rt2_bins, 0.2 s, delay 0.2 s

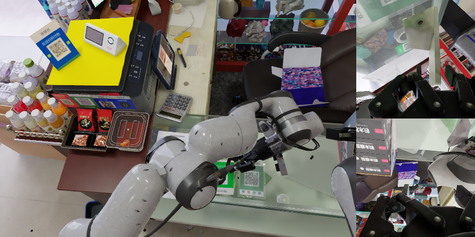R 349 -362 385, 49 -2 -87, 2 100 -2, 89. L 347 -64 94, -29 81 -52, -83 6 56, 49. Camera 4 8 1104, 47 12 -87, 6 -99 -11

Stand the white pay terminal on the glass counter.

0 128 128 128 128 128 128 0 141 120 148 127 129 128 113
